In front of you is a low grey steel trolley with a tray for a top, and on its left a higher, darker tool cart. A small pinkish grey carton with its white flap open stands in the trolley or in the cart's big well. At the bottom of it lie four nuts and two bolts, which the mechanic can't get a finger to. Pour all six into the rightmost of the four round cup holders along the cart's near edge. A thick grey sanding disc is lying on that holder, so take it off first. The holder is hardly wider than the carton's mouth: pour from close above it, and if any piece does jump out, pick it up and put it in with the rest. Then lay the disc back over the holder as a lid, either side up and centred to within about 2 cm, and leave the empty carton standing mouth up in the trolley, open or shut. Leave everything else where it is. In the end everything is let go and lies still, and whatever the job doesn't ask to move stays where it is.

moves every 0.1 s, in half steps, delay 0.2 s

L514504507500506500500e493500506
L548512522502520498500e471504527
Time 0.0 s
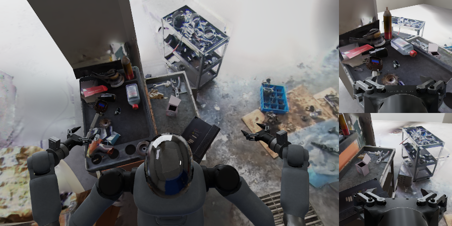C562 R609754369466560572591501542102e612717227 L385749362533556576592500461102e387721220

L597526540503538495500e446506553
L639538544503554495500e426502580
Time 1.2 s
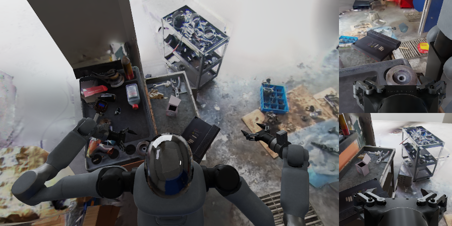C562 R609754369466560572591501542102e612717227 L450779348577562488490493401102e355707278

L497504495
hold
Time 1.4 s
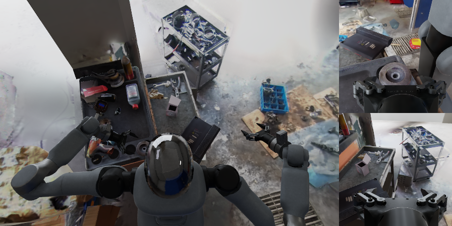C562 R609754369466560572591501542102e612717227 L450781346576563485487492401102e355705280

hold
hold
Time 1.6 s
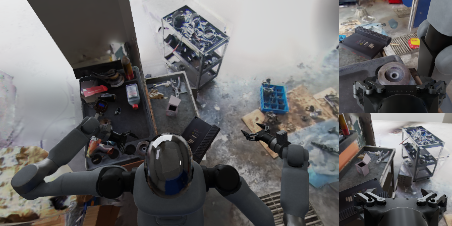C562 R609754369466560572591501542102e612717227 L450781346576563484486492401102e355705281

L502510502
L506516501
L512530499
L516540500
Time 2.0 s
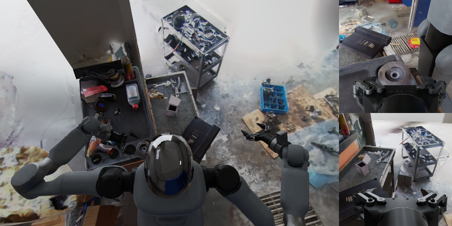C562 R609754369466560572591501542102e612717227 L450782346576563484486493401102e355703283

L520546499
L522546499
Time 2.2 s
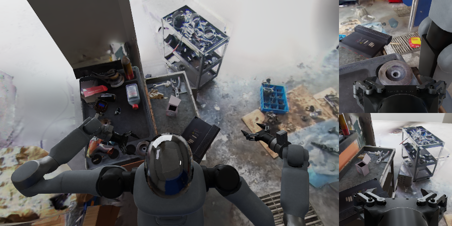C562 R609754369466560572591501542102e612717227 L452786346576563485486493401102e355701286

L528534496
L534522494
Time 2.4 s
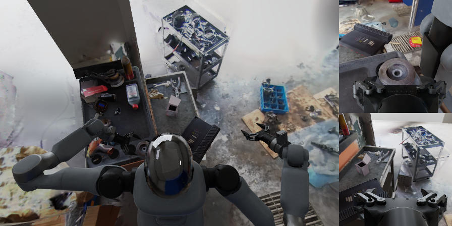C562 R609754369466560572591501542102e612717227 L454791347576563485486493401102e355698292

L531510493
L523504491
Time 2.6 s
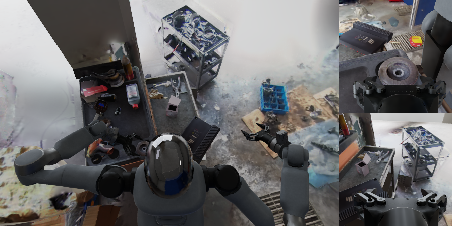C562 R609754369466560572591501542102e612717227 L457793347576563485487493401102e356696297

L511502495498500500482
L505500497498500500482
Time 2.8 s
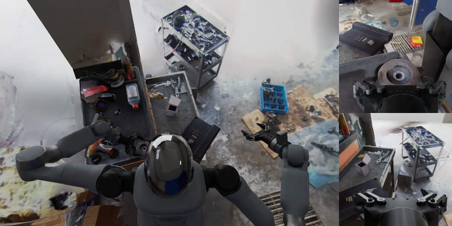C562 R609754369466560572591501542102e612717227 L460794346576563485486493401102e356695299

L502502498500500500486
L500502498500500500487
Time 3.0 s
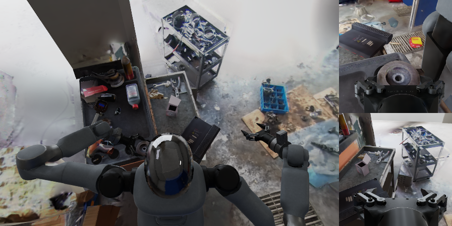C562 R609754369466560572591501542102e612717227 L460794346576563484486492401098e356695300

L498494500500500500487
L496484501
L484466512500498500490
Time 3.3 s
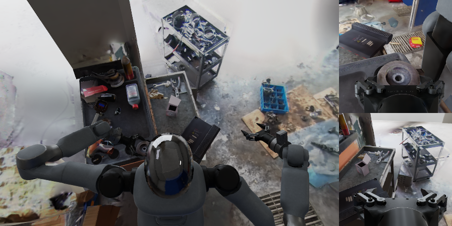C562 R609754369466560572591501542102e612717227 L460794346576563484486492401098e356695299

L475452524
L460446542502484498490
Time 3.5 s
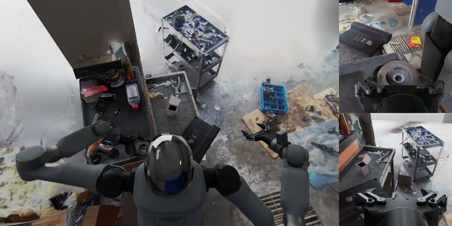C562 R609754369466560572591501542102e612717227 L459791346575563483486491401098e356696297

L446444553502472500490
L442444554502466500490
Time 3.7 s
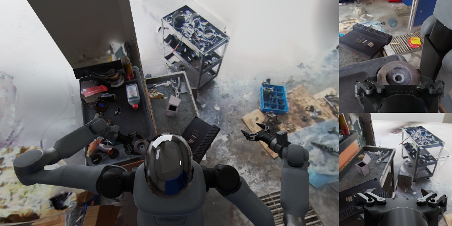C562 R609754369466560572591501542102e612717227 L455786349576563486490491401098e355699290

L442442554504466499490
L442442552503468497490
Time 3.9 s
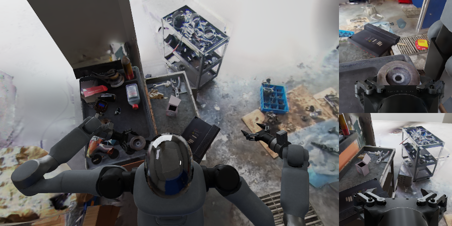C562 R609754369466560572591501542102e612717227 L448781354577564495502490400098e355706280

L442442552503468497490
L439444555502466500490
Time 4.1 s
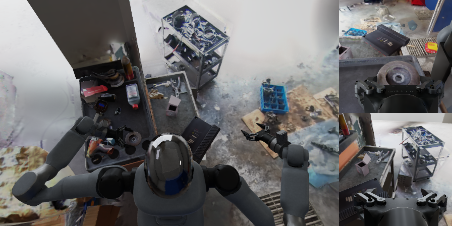C562 R609754369466560572591501542102e612717227 L444777358577563502511491401098e356711273

L438444553502466500490
L442446550502468500490
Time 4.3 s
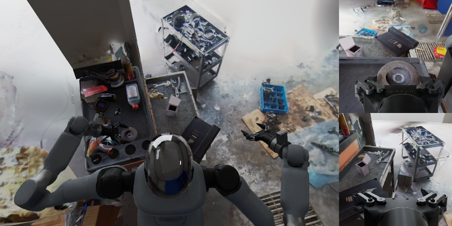C562 R609754369466560572591501542102e612717227 L436770364576563514525491404098e358716267

L445450545502470500490
L460462534502480500490e501494487
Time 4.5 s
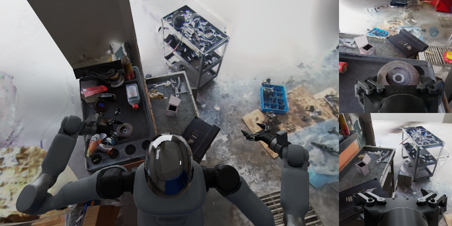C562 R609754369466560572591501542102e612717227 L430765369574563523536491407098e359719264

L474472522502488500490e497482495
L488490509
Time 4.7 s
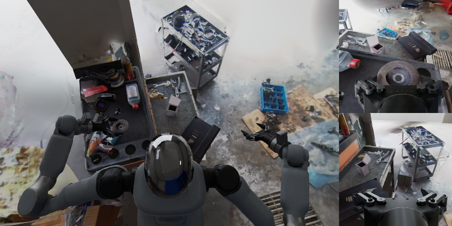C562 R609754369466560572591501542102e612717227 L426761373572563529544491411098e360719262

L497496503
hold
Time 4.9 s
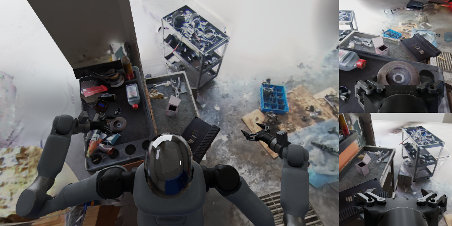C562 R609754369466560572591501542102e612717227 L424760374571563531546492411098e359718262

hold
hold
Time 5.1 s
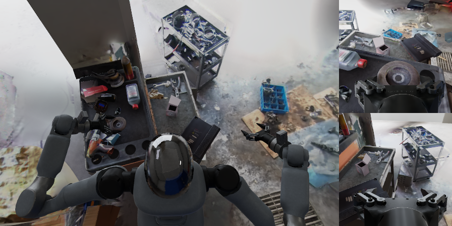C562 R609754369466560572591501542102e612717227 L424760374571563531546492411098e359718262

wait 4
R502502502e500504500
R507508503502502502500e498514502
R512516506503502505500e497528505
R517528511504504509500e496542509
R520538516507504511500e493556514
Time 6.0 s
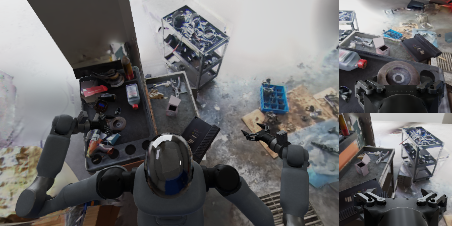C562 R610756370465559573591502542102e612720228 L424759374571563531546492411098e359718262

R517550521507504513500e490568519
R512560526507502515500e490576527
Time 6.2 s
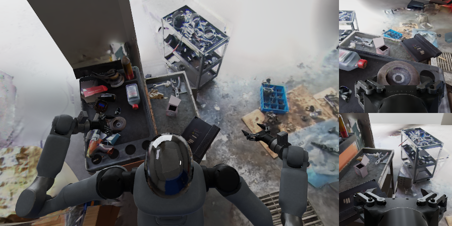C562 R612759371464556575591504541102e611725229 L424759374571563531546492411098e359718262

R502570534506500517500e490584537
R487582544506498519500e488590548
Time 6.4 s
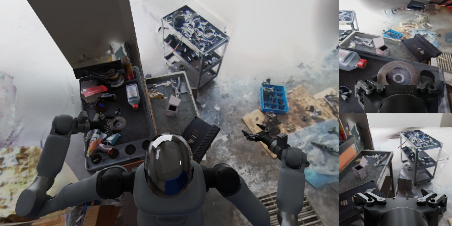C562 R613765374462553576591507540102e610732232 L424759374571563531546492411098e359718262

R467588555506494519500e485594559
R447594563506490517500e485594569
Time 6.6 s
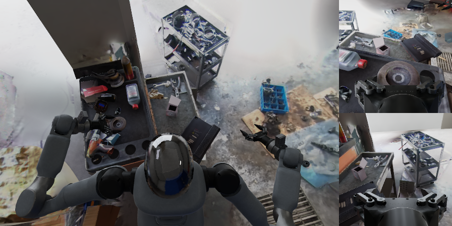C562 R612773378459549577590511541102e609741236 L424759374571563531546492411098e359718262

R426592572506486517500e484590582
R403590579504480516500e484586594
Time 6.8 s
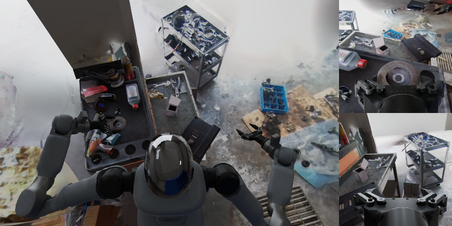C562 R609781382455546577589515543102e608748241 L424759374571563531546492411098e359718262

R384584586503474514500e485578606
R368572589504470509500e485568614
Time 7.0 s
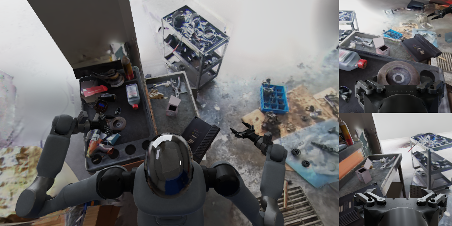C562 R598793391446542573584519551102e606758252 L424759374571563531546492411098e359718262

R358566587505468505500e482558621
R351554583506464501500e483546623
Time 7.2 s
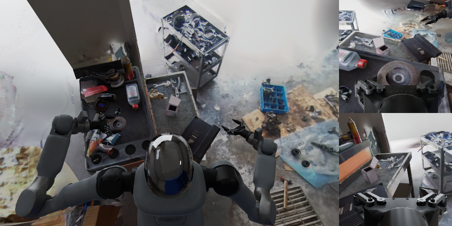C562 R585801400438539568578521559102e605765263 L424759374571563531546492411098e359718262

R351546575505462497500e483534627
R359536567505462493500e485520626
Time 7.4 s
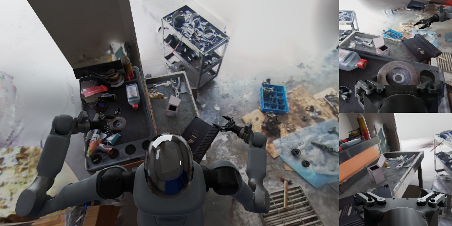C562 R570807408429538560569519569102e603770275 L424759374571563531546492411098e359718262

R368530559506462488500e485510622
R382524551507462484500e486500618
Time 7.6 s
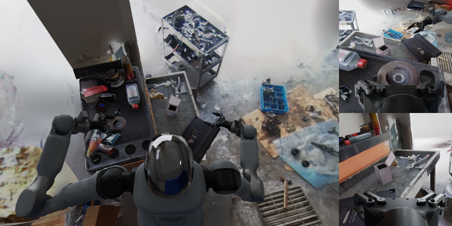C562 R559810413424538553562517576102e602772285 L424759374571563531546492411098e359718262

R399520543506464482500e488490609
R418516537506468482500e489484597
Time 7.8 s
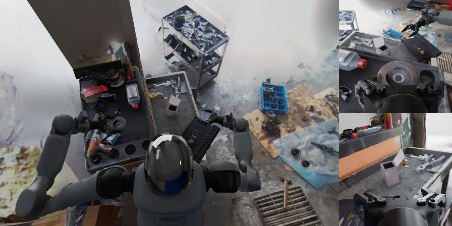C562 R543814420419542541549511586102e600773299 L424759374571563531546492411098e359718262

R437514529504474483500e490482584
R454512523504478483500e491480570
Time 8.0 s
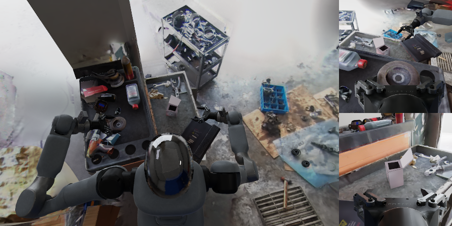C562 R535815423418547532540506592102e599771309 L424759374571563531546492411098e359718262

R468508520505480485500e492482557
R477504515504486489500e493484543
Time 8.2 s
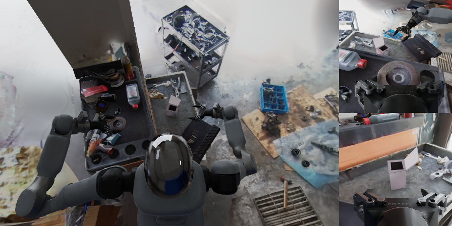C562 R530817426419552526532503595102e598770316 L424759374571563531546492411098e359718262

R486502509501492494500e497490525
R495502503e498496509
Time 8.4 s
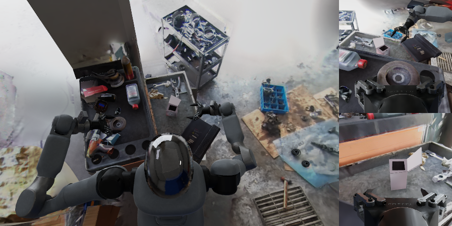C562 R528817427420555523527500596102e598768321 L424759374571563531546492411098e359718262

hold
hold
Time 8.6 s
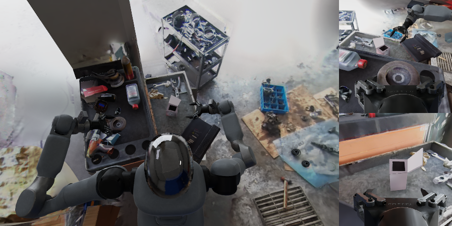C562 R527818428420556522526500597102e598767322 L424759374571563531546492411098e359718262

hold
hold
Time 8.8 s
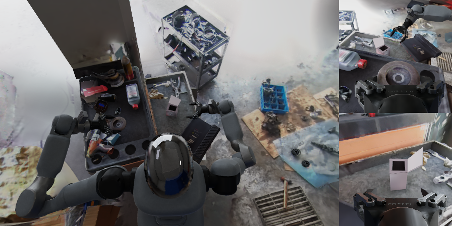C562 R527818428420556521526500597102e598767323 L424759374571563531546492411098e359718262

R494506501
R491510504
R479522507
R470530513
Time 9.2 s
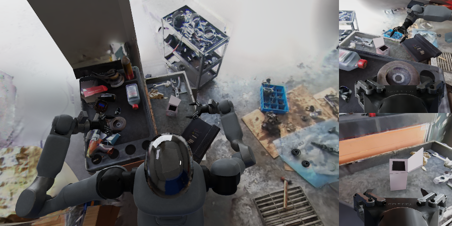C562 R526818428420556521526500597102e597768323 L424759374571563531546492411098e359718262

R462536513
R462536513
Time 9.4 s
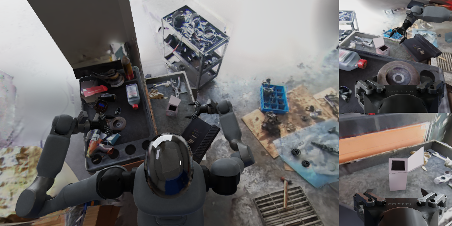C562 R523821429420556521526500597102e594768325 L424759374571563531546492411098e359718262

R462536513
R460534513500498500500e475500524
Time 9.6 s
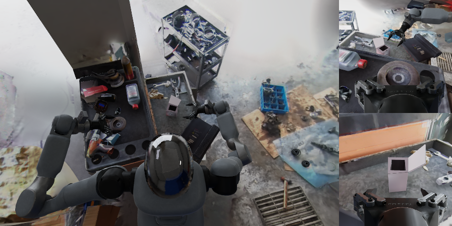C562 R519825430420556521526500597102e591769326 L424759374571563531546492411098e359718262

R458532514e475500524
R459532511
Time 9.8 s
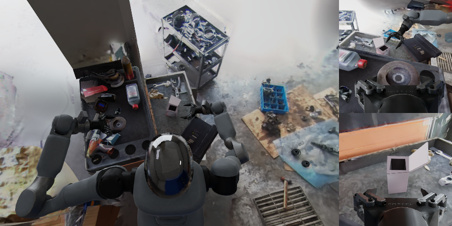C562 R515828432420556521525500597102e589770329 L424759374571563531546492411098e359718262

R459532509
R459530509
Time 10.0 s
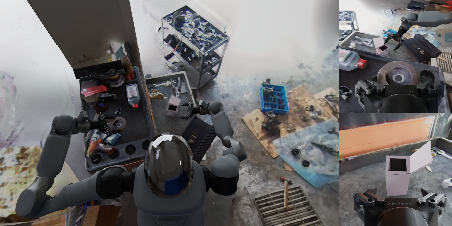C562 R512831433420556521525499597102e587770330 L424759374571563531546492411098e359718262

R471520509500500500478
R481514506500500500478
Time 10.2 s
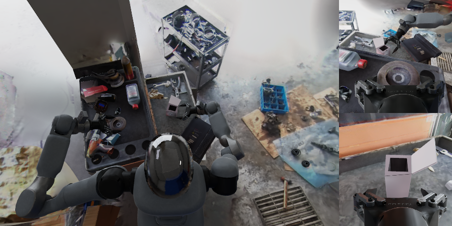C562 R507834434420556521525500597102e583770332 L424759374571563531546492411098e359718262

R495506503500502500460
R500502500500500500460
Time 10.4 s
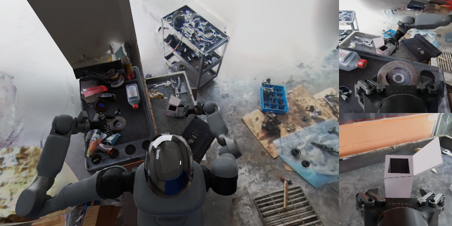C562 R505835434420556521525500597090e581770333 L424759374571563531546492411098e359718262

R504500499500500500466
R506500501500502500482
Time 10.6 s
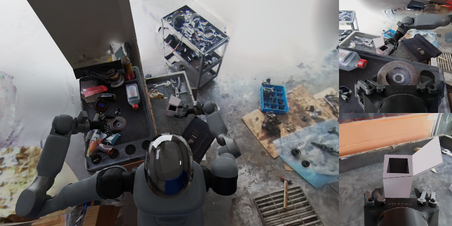C562 R505836434419556520524500597058e581770334 L424759374571563531546492411098e359718262

R504490499500502500486
R504480499500500500486
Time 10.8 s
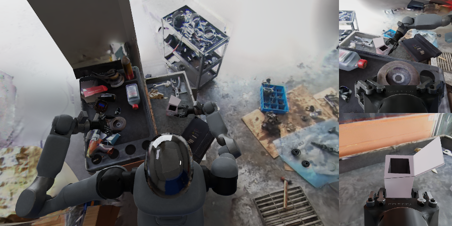C562 R505836434419556521524499597054e581770334 L424759374571563531546492411098e359718262

R500446498510492498486
R495418497520484498490
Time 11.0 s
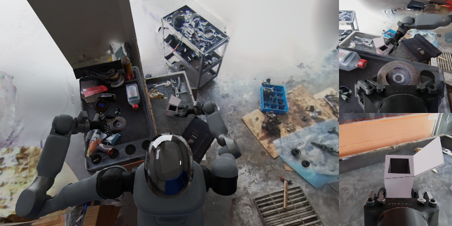C562 R505835434420556520525500597054e581770333 L424759374571563531546492411098e359718262

R493404495528476496490
R493406495531474493490
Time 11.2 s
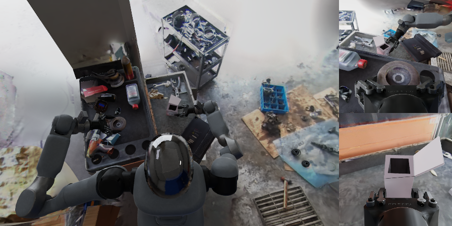C562 R505827433419556520520494598054e584769332 L424759374571563531546492411098e359718262

R491404496531474493490
R490404492532474495490
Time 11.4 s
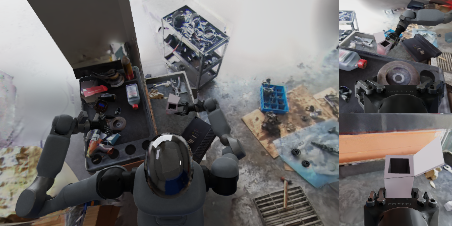C562 R504819432419556518510484598054e587768333 L424759374571563531546492411098e359718262

R488406490532474495490
R487410487531474493490
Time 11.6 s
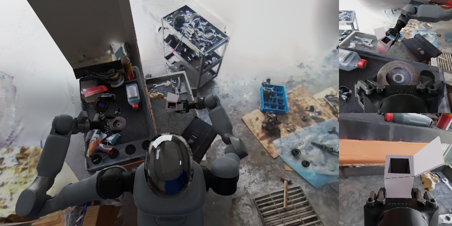C562 R503810431419556516500473596054e590766333 L424759374571563531546492411098e359718262

R479410480531474493490
R476412477532474495490e532468513
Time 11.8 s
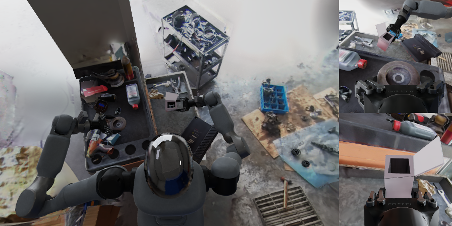C562 R502804430419556515493466594054e592764334 L424759374571563531546492411098e359718262

R471416470532472495490e534466513
R469422464531472493490
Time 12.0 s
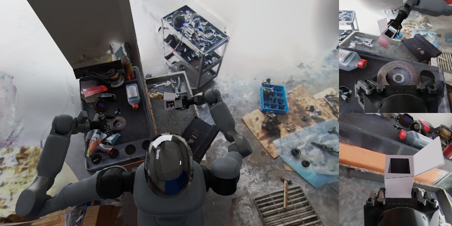C562 R500795428419557513484456588054e594762335 L424759374571563531546492411098e359718262

R461428455531474493490
R458434450531474493490
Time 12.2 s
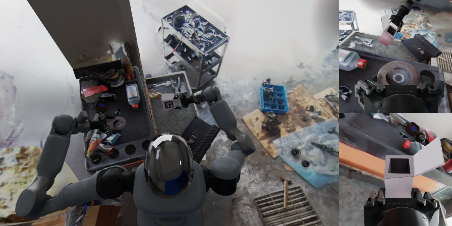C562 R496786424419558511472446579054e597759337 L424759374571563531546492411098e359718262

R456446449530474495490
R456454449528476496490e516478509
